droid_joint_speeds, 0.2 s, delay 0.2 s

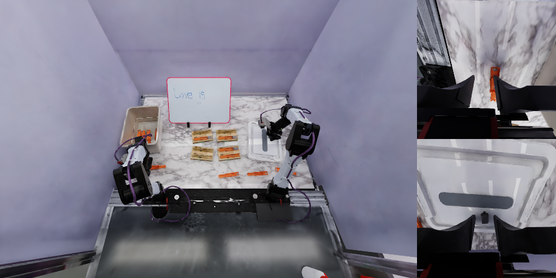R joints -14 118 89 -65 -22 -102, 371 -367 40, 2 38 -93, 100 -6 0, 48. L joints 20 75 37 -51 -22 -72, 149 398 26, -13 37 -92, 99 6 -12, 51. Camera -169 40 957, 49 0 -87, -1 -100 0

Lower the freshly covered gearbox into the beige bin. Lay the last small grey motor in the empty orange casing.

[0.00, 0.01, 0.03, -0.03, 0.01, 0.00, 0.44, -0.02, -0.02, 0.00, -0.01, -0.01, 0.00, 0.40]
